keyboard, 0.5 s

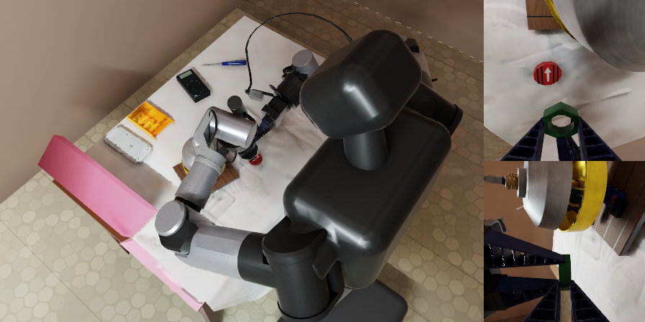R 27 1015 664, -68 34 -65, 13 93 35, 11. L 7 1016 646, 12 93 36, -60 -22 77, 33. Camera 1153, -1 86 50, 100 1 0

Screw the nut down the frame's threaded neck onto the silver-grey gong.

R> s1 z11 L> r1 x33
